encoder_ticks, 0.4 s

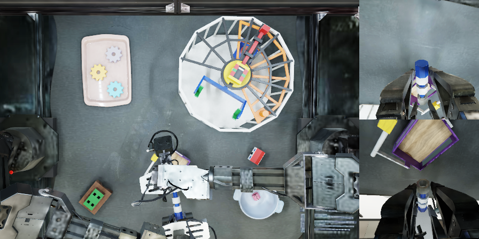R joints 2 30 -15 19 76 77, -98 12 101, -31 -5 -95, 19 -98 -1, 21. L joints -22 35 -25 0 80 58, -187 -4 101, 0 1 -100, -17 99 1, 21. Camera 113 0 897, -3 -1 -100, 0 -100 1
2069,2394,1879,2266,2916,2924,21,1796,2442,1769,2043,2960,2703,21

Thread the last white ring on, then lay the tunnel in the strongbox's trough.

2093,2389,1887,2266,2908,2946,11,1793,2442,1769,2043,2959,2699,0
